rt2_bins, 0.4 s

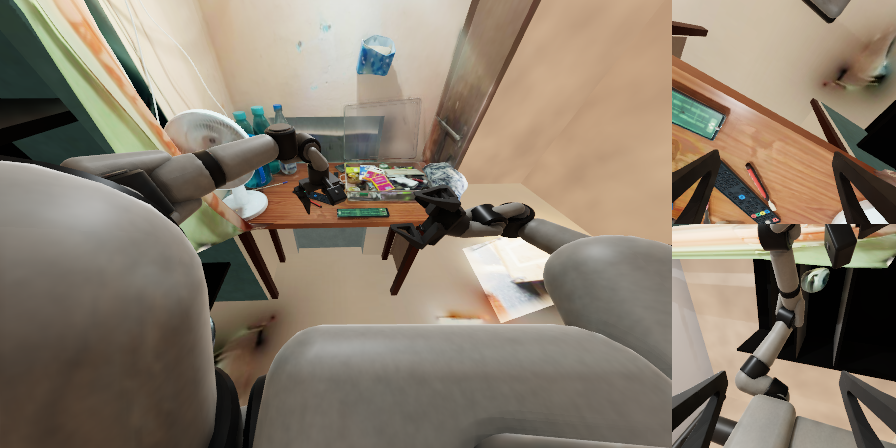R 362 -86 205, -4 95 30, -1 30 -95, 89. L 530 109 90, -1 0 -100, -54 84 1, 89. Base. Camera 64 62 461, 72 0 -70, 0 -100 0

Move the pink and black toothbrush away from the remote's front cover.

0 128 128 128 128 128 128 2 128 128 128 128 128 128 3 144 125 128
